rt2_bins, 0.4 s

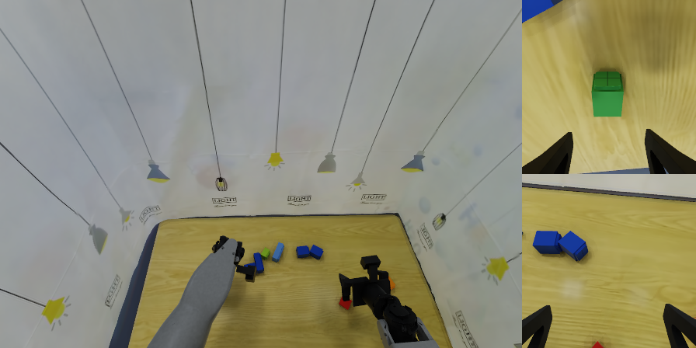R 424 -233 135, 75 11 -65, 14 -99 -1, 89. L 441 191 87, 3 24 -97, -99 17 1, 56. Base. Camera 157 60 931, 64 -1 -77, 0 -100 1

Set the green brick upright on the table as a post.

0 128 128 128 128 128 128 3 128 125 127 146 125 127 92 128 128 128
